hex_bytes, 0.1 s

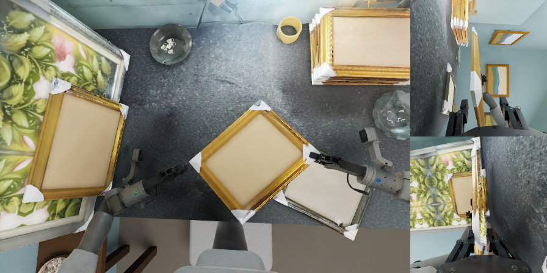R 252 716 33, -93 13 35, 10 99 -10, 19. L -156 740 -3, 89 -3 45, -8 -99 9, 50. Camera 880, -11 99 13, 99 11 0

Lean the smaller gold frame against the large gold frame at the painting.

800800800800800800FFF800800800800800800502
